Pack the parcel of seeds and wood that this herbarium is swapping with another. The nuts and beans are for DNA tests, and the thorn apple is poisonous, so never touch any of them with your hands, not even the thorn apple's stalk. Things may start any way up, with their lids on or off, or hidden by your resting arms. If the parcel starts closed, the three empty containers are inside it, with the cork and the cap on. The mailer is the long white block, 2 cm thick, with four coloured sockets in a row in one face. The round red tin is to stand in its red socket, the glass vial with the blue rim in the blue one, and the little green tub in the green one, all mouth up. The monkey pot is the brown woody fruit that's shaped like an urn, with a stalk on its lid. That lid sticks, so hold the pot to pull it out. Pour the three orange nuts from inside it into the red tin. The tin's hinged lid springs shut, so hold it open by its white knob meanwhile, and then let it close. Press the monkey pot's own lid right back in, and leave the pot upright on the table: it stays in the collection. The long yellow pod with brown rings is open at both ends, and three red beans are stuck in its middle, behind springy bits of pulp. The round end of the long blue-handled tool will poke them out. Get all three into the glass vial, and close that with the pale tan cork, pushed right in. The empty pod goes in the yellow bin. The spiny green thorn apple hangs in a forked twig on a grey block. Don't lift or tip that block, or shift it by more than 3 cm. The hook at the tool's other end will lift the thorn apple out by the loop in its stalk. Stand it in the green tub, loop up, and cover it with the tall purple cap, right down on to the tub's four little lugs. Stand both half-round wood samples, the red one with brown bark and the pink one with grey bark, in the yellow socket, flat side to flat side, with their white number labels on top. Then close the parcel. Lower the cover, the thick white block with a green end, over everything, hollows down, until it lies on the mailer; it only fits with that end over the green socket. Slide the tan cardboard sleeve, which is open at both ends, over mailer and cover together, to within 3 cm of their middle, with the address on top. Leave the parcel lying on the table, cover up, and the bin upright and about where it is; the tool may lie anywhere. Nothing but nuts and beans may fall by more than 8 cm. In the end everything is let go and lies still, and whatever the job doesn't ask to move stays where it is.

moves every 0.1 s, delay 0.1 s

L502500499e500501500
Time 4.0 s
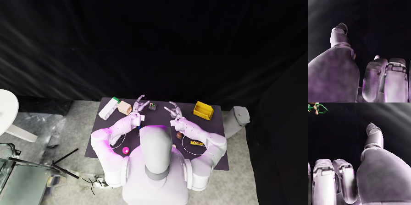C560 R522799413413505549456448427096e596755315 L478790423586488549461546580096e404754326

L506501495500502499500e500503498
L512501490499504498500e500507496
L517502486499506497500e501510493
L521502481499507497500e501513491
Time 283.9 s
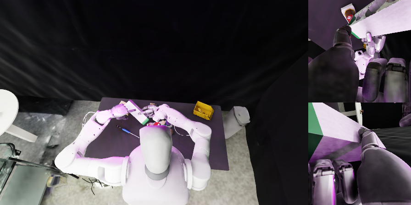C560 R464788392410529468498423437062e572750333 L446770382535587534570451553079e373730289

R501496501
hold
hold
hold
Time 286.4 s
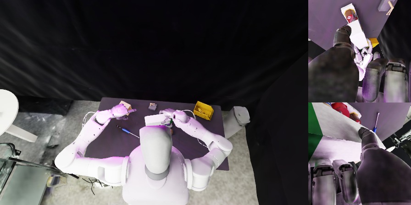C560 R511798381467594492516497401062e600755311 L446770382535587534570451553079e373730289

R503500500e501500498
hold
hold
hold
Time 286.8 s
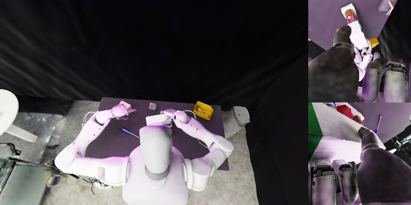C560 R511799381468595493517499401062e601755310 L446770382535587534570451553079e373730289

hold
R500505500
R500512500
R499514500499500500490
R499513500
R499513500
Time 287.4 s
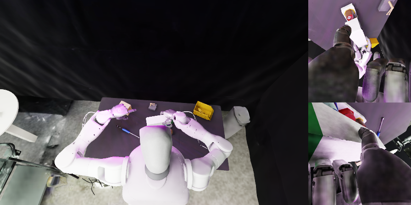C560 R511803381468595493516498401062e600756309 L446770382535587534570451553079e373730289

R499513499
R499512499
R500512500
R500511500
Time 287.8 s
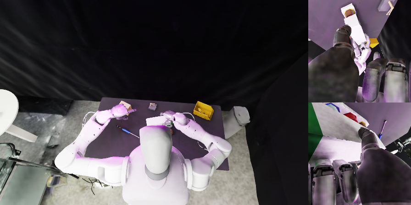C560 R511808381468595493516498401062e600757309 L446770382535587534570451553079e373730289

R499509499
R499508499
R499507500
R499507500
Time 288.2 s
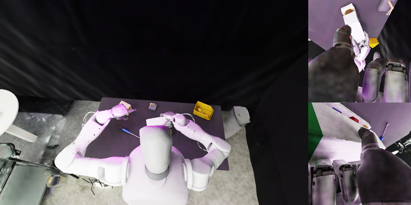C560 R511812381468595493516498401062e599759309 L446770382535587534570451553079e373730289

R500506500
R500506499
R499505500
R499504500
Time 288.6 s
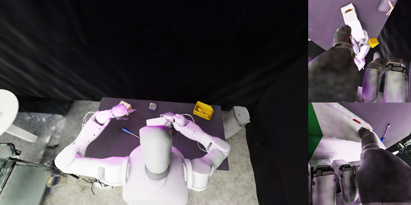C560 R511815381468595493516498401062e599759309 L446770382535587534570451553079e373730289

R500504500
R500504499
R499504499
R499504500
